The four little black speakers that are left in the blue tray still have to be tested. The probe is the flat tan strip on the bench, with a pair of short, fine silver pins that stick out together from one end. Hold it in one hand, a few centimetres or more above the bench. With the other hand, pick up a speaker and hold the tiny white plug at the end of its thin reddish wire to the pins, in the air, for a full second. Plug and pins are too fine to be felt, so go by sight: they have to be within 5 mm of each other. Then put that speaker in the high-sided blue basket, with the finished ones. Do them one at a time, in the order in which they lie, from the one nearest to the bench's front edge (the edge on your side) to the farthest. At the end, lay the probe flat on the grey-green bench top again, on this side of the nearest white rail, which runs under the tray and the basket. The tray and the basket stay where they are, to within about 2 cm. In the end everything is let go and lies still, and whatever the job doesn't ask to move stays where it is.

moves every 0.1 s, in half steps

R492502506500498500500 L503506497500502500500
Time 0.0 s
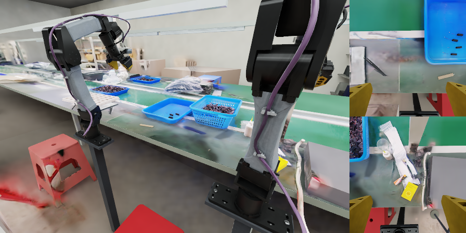C524 R595523372525588540585500448093 L423524474523589541587501450093

R484504514500496500500 L506510493500506500500
R461510531502488500500 L514524487500514500500
R443514547504482501500 L521528481502522500500
R453508538504488501500 L521516483504520499500
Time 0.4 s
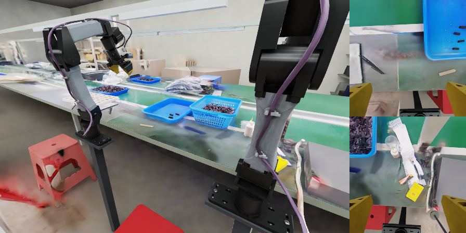C524 R588526377519589541590501456093 L424530472522591535584501446093

R455502538507488498500 L525508484507524496500
R452500541509488498500 L527508484508526494500
R437506552509480498500 L531518477506530493500
R453500540509486498500 L528510480504526493500
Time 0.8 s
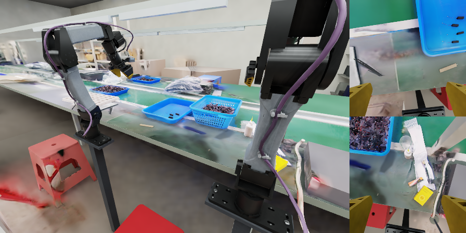C524 R579528384513589544594503466093 L426535470524592533578502438093

R457502541511486499500 L529506483504526493495
R453504546511484499500 L529506483506528493495
R439508554510478501500 L533516477504532493500
R452504543508484500500 L526510480504526493500
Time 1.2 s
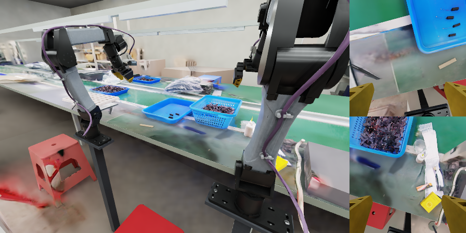C524 R570529390508588547597504477093 L428539468526592529571502430089

R453506548508484502485 L527506482504526491493
R449514553505480503485 L530508481504528491493
R436522564505474505492 L531514477502532492500
R452518550505480503500 L528508480502528492500
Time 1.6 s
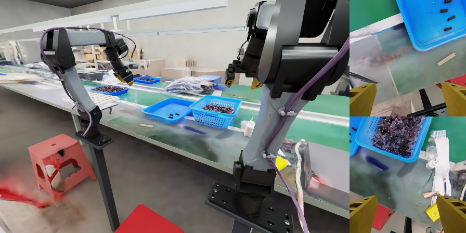C524 R563532397502587549599504488079 L430543466529592525563501423082

R448516551507478506490 L528506480504528493493
R441514555507474506490 L528510478504530493493
R426518564508466508494 L529516474502532492500
R442516551507474506500 L524508479502526492500
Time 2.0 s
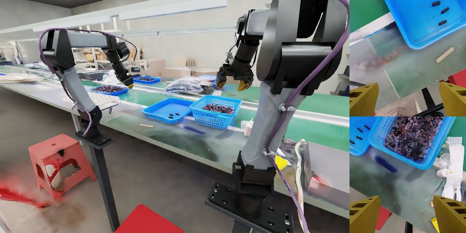C524 R554535404494587549600507500069 L432547464531593521554501416075

R442512551509472506490 L526506480502526492493
R437512552509470506490 L528508478502530492493
R424520561506462508494 L529516474500532492500
R419522566506460508489 L530520473500534492493
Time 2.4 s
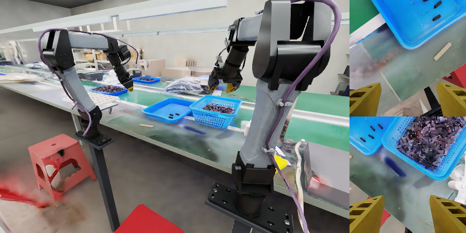C524 R546540411486587548599509513057 L434550461532593517544501410067

R418514570508458508490 L529520474500534494493
R418502572514458510494 L532518473500536494500
R415496573516458510489 L531518475500536494493
R416500571514458510489 L529524474500534494493
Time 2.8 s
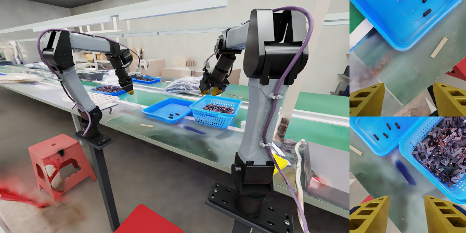C524 R535545420475586544595513530041 L437554459533594512530501405058

R414504569514458512494 L529526474498534493500
R435498552512468509500 L524518479498526493500
R434500549510468509489 L526516480498526493493
R431500553510468509489 L526522478495528495493
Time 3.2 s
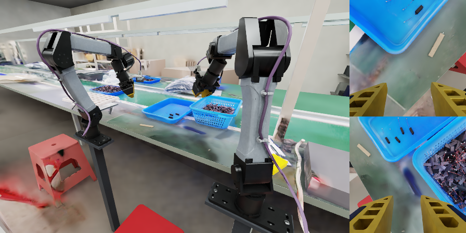C524 R526549427466585541589515543031 L439558457534594509519502402051

R418506562510462511494 L528530472495532497500
R433510545508468510500 L524524477493526496500
R433512543506468510493 L524522477495526495493
R431512544508468510493 L525524475495526495493
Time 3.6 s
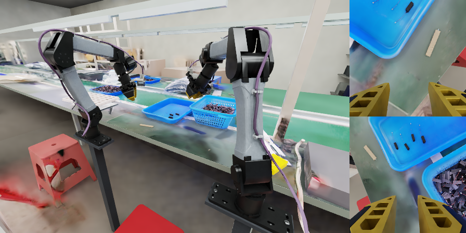C524 R518553435459583537582517555023 L441562455533594504507502400045

R418516555508464510500 L526530470495530495500
R431518536504470509500 L523524475493524496500
R432526532502470509500 L523524475493526494493
R434528531499470510500 L525528473493526494493
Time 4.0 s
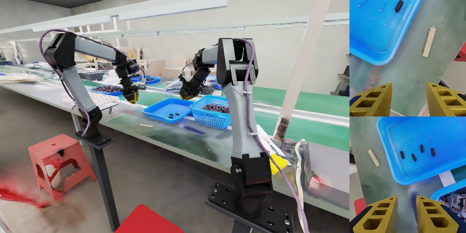C524 R509558443453582533574517565021 L443567452532595501496502400038

R426532541501468511500 L527536468493530496500
R436532523498472510500 L523526473493524496500
R439544513494472507500 L523530473495526497500
R441544512494474507500 L524534469495528497500
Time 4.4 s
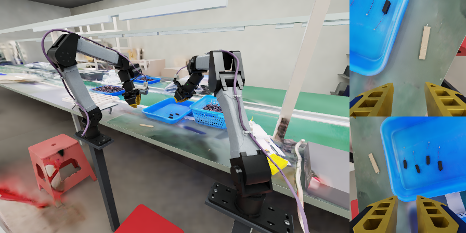C524 R502564450447580529567518572021 L445572450531595497485502401036

R439544520496474507500 L525540465495530497500
R451540506494478507500 L520530472493522496500
R458540495492484506500 L518524478495514495500
R465534491492488506500 L518520480495510495500
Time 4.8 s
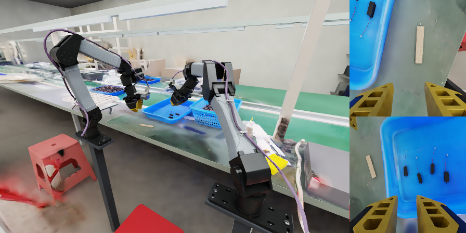C524 R496570453445580525562519577021 L447577447530595494476502403036

R466530497495490505500 L517520475493508496500
R467532502497492505500 L514518477493506496500
R467530500497492505500 L511516480493504496500
R471524499497494505500 L511514480493504496500
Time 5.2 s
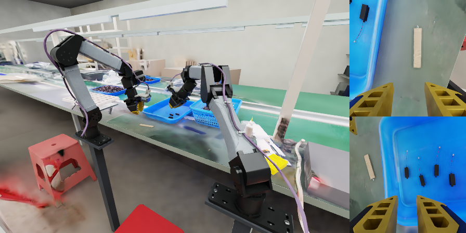C524 R494574454445580523560520577021 L449579445530595494473502404036

R475518500499494506500 L508510484492502498500
R477518502499494506500 L508508484490502498500
R476518504500496506500 L507510481490500498500
R474524504499496506500 L507514479490500498500
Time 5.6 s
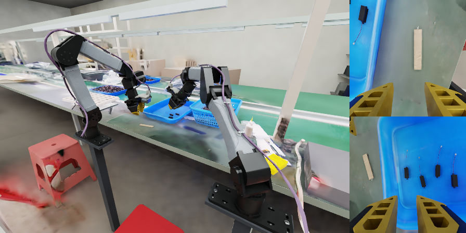C524 R494575454445580523560520577021 L449581445530595494472503404036

R475522502499496506500 L505512479490500498500
R478524498497494505500 L507508481490500498500
R480522497497496505500 L506504485490500498500
R480520497497496505500 L506502485490500498500
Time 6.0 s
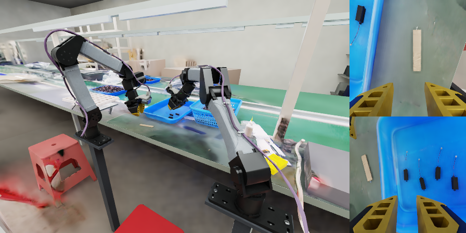C524 R493576455444580523560519578021 L450581445531595494472503404036

R480516497497496505500 L504502483490500499500
R483516494495496505500 L504502483490500499500
R483516494495496505500 L504502484490500498500
R489510495 L501500488492500498500
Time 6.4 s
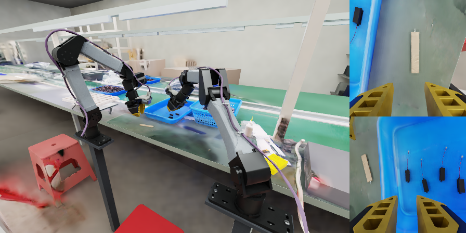C524 R491579454443580521559521578021 L450582444531595492472501404036

R492498498 L498500491
R498490501 L498500493
R500492502
R501492502 L497500497
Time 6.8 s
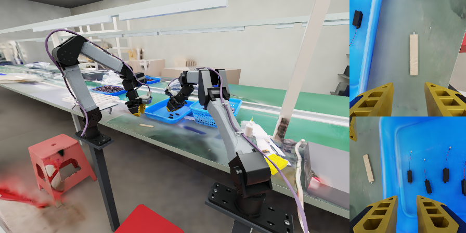C524 R490579454442579520558523578021 L451582443532594490472500404036

R501492502 L496502499
R501492502 L496500499
R501492502
R501492502
R501492502
R501492502
R501494502
R501496502
R502496500
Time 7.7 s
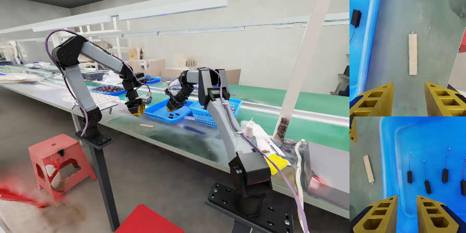C524 R490579454442579520558522579021 L450582443532594490472499404036

R502496500
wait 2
R495502503 L502504499
R490506506 L505510497
R476518512502500500500 L508526492
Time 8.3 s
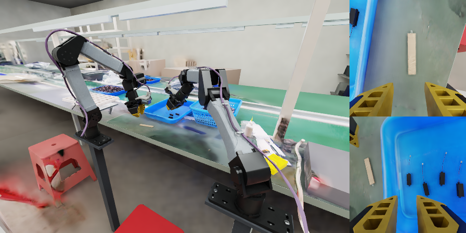C524 R490576456441578523558520579021 L450582442531594489471498404036

R464544513500498502500 L516540487
R460572510 L520546493
R463580509494498500500 L524544504507498496500
R471570507 L524536512508496494500
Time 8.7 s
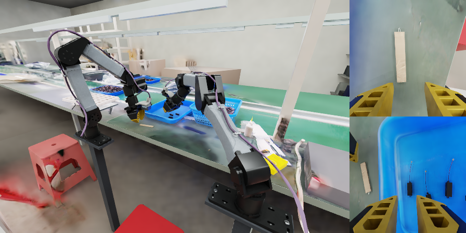C524 R485583457440577522557521579021 L450589438529595486470495405036

R481550510 L523528514510496494500
R487538511 L523522516510496494500
R490538508 L518520517509498496500
R489542503 L514520516507498496500
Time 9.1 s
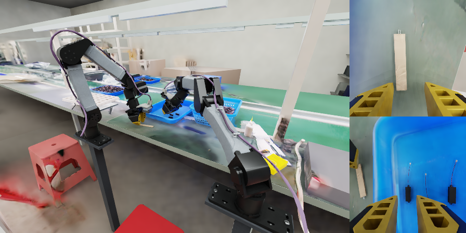C524 R483585459440576523557521579021 L451592438530594487471496404036

R490546499 L513520516507498498500
R490554498 L511520515507498498500
R493562494494498499500 L513520516507498498500
R496560491492498498500 L511516513507498498500
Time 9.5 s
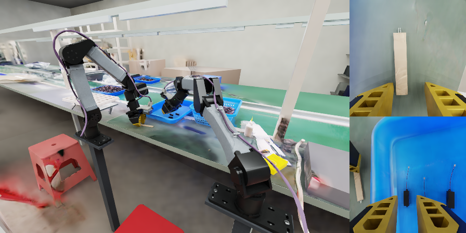C524 R483586460439576524557520580021 L451595438530595487471496404036

R497558489492498498500 L511512513507498498500
R496542491494498499500 L511508513507498496500
R496536493 L511506513507498498500
R496530493 L509506513507498498500
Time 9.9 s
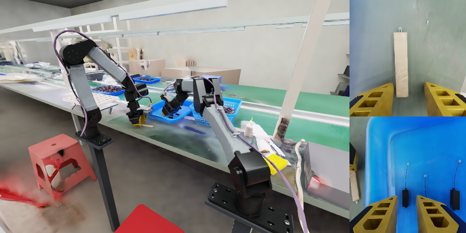C524 R483588460440576524557520580021 L452595438530594487471496404036

R496530493 L509504513507498498500
R496530491 L507504512507498498500
R496530491494498499500 L504504509
R498526491 L500504506
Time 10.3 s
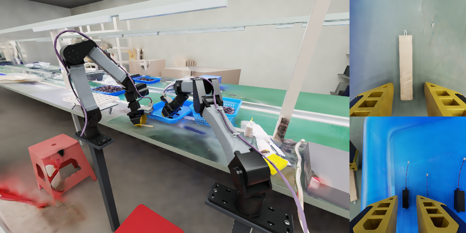C524 R482591459440577523557521580021 L453596439532594489472498404036

R499514496 L499502504
R500504498
hold
hold
R502508499500500500494
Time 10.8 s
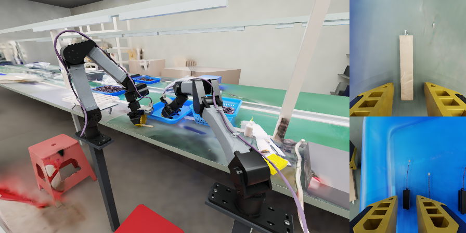C524 R482592459439576522556522580020 L453596439532594489472499404036

R502512500500500498494
R502512499
R503510497
R503510497499502498491 L500502502501500502472
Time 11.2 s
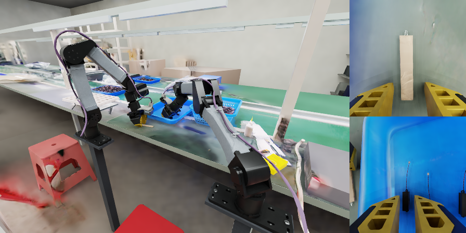C524 R482592459439576523556521580013 L453596439532594490472499404029

R505510495497502497491 L500502502501500502472
R506508493 L497502497500500502486
R508508494495502495500 L495502497498500501494
R506508493495502495500 L497502497498500501494
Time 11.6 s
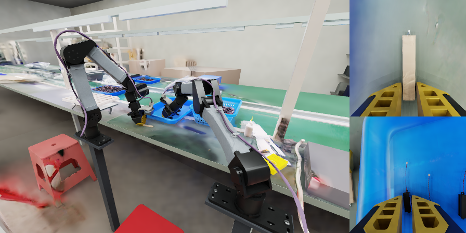C524 R481592460438575523556521580009 L453596440532594491472500404015

R506508493495502495500 L497502497498500501494
R505494495499502496500 L497496497
R504478499502502499500 L497488497
R504450501506502500500 L497474497498500500490
R503422505512502501500 L499460498497500495490
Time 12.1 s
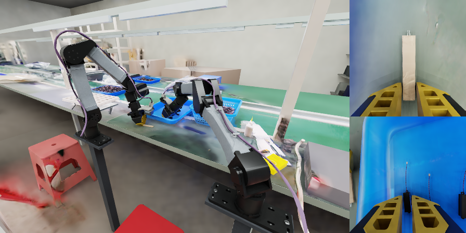C524 R481592460438575523556521580009 L453596440532594491472500404015

R507402498513502499500 L497430495492500482490
R509382490513504499500 L499400496490502466490
R512374476517506498500 L501380494488502451490
R512372468521506499500 L504374484485506445490
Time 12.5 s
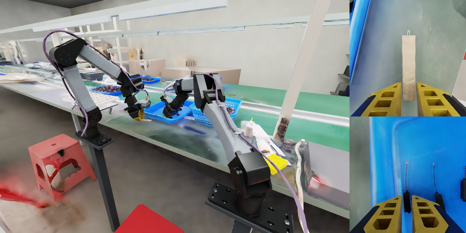C524 R484589453442579520558522578009 L450586441542590490476500403015

R510376461525508500500 L504398474485510453490
R502380468532508504500 L505416470487512462490
R501390463534510503500 L511438474491512471490
R502396459536510503500 L513448483495510478490
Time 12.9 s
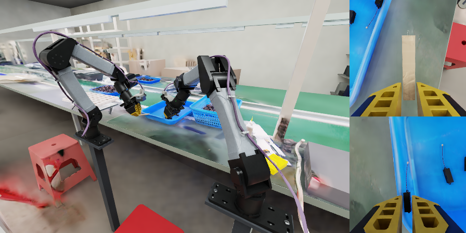C524 R487583440447582523561518577009 L449580438552584484474498403015

R497404481534508505500 L513456489499508481490
R493406478534508505500 L514458493500506484490
R498408477534512503500 L515458498500504484490
R505412466532512502500 L515458498500504484490
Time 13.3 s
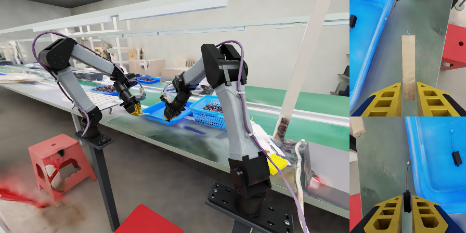C524 R489581429452583526564513576008 L450578437554583483473498404015

R495404472534512505500 L513464499502504486490
R486402484535512507500 L507478498501502490490
R484410490531512506500 L503492495
R486418505529510507500
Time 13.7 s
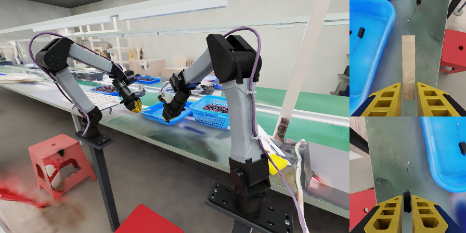C524 R488577419455584531566507575008 L451574437558580483472500404015

R480424515527510509500
R476428523527508509500
R470428521525508508500
R470426519524506510500
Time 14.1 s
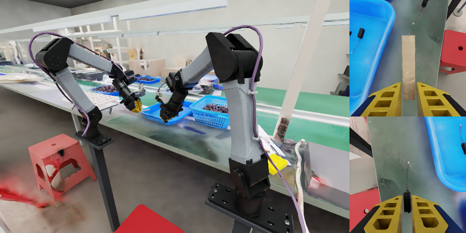C524 R485577417457584533567505574008 L451574437558579483472500404015

R474426522524506510500
R477424527524506512500
R474424530526506513500
R471424532526504513500
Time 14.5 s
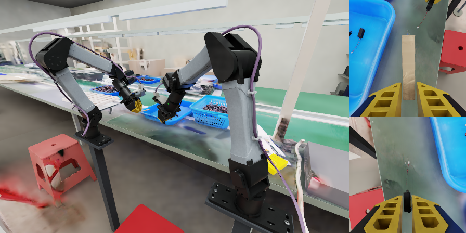C524 R483577416458584534568505573008 L451574437558579483472500404015

R475424535526504513500
R480424536523504514500
R484424539523504514500
R484424539523504514500
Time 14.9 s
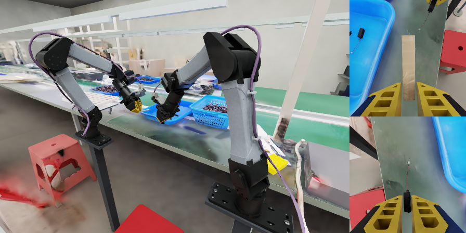C524 R482577416458584534568504573008 L451574437558579483472500404015

R484424539523504514500
R484424539523504514500
R485426535523504514500
R489436528520502511500
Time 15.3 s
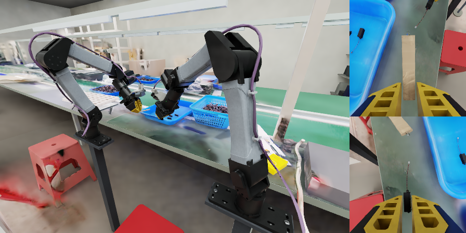C524 R480572419456581539569502573008 L451574437558579482472500404015

R496456517513502507500
R498480510505500503500
hold
R505512497
